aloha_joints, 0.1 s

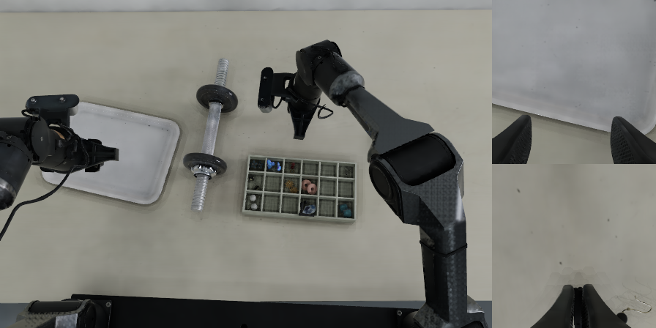R joints 26 131 -104 2 60 -59, 435 -88 42, 10 5 -99, 99 -10 10, 6. L joints 1 77 -49 0 51 2, 276 310 149, 26 1 -96, 2 -100 0, 50. Camera 0 2 855, 36 2 -93, 3 -100 -1
[0.024, 1.350, -0.860, -0.001, 0.889, 0.030, 0.51, 0.447, 2.287, -1.807, 0.030, 1.039, -1.033, 0.06]

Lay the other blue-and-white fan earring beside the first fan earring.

[0.024, 1.350, -0.860, -0.001, 0.889, 0.030, 0.51, 0.446, 2.247, -1.816, 0.031, 1.050, -1.034, 0.01]
